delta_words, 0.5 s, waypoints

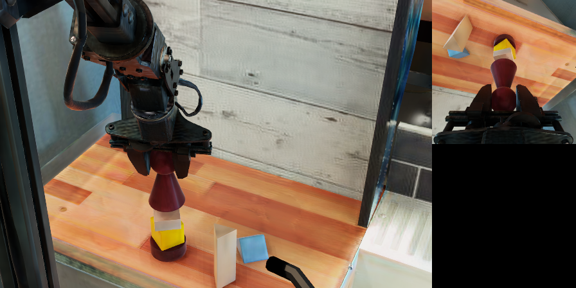R -53 384 521, 4 93 37, -99 0 12, 30. Camera 513, 0 57 82, 100 0 0

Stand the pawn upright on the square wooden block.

R down 13 near 1 tipnear 1 close 30
